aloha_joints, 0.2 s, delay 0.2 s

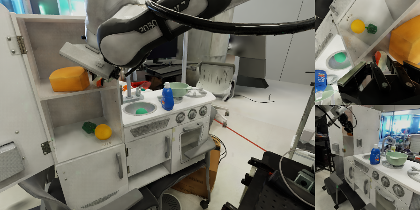R joints 32 43 -20 -72 -14 142 91, 836 222 444, 59 -17 -79, 73 53 43, 30. Camera 273 515 606, 63 -67 -40, -73 -69 0
[0.565, 0.751, -0.350, -1.263, -0.244, 2.487, 1.580, 0.34]

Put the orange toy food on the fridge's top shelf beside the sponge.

[0.566, 0.749, -0.351, -1.259, -0.245, 2.484, 1.579, 0.00]
